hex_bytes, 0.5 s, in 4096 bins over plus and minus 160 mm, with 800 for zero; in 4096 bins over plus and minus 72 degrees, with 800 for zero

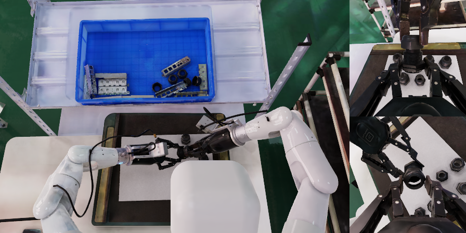R 64 1182 389, -64 76 2, 47 38 79, 40. L 33 1219 390, 84 49 21, 16 15 -98, 41. Camera 1441, 0 91 41, 100 0 0

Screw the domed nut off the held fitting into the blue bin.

9E48B15617868677F1FFF80E805805800800800FFF
